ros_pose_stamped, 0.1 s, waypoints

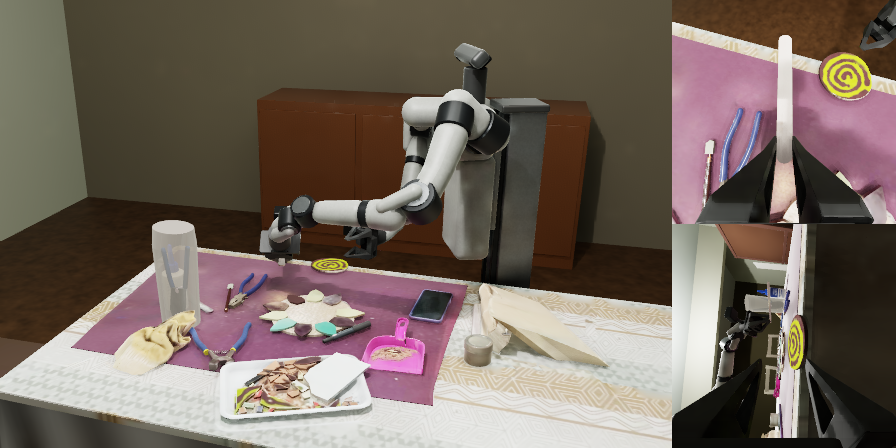R 292 -149 31, 81 59 -4, 2 -9 -100, 54. L 494 36 79, -5 -60 -79, -99 11 -2, 18. Camera 537 1797 820, -10 -93 -34, -99 11 0
right_pose: {position: {x: 0.2922, y: -0.1490, z: 0.0306}, orientation: {x: -0.655, y: 0.300, z: -0.342, w: 0.604}}
right_gripper: {position: 0.0535}
left_pose: {position: {x: 0.4945, y: 0.0359, z: 0.0789}, orientation: {x: 0.629, y: -0.708, z: 0.221, w: 0.232}}
left_gripper: {position: 0.0181}

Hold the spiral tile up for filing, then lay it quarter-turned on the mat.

right_pose: {position: {x: 0.2898, y: -0.1426, z: 0.0268}, orientation: {x: -0.634, y: 0.333, z: -0.333, w: 0.613}}
right_gripper: {position: 0.0543}
left_pose: {position: {x: 0.4944, y: 0.0365, z: 0.0786}, orientation: {x: 0.628, y: -0.708, z: 0.219, w: 0.238}}
left_gripper: {position: 0.0083}
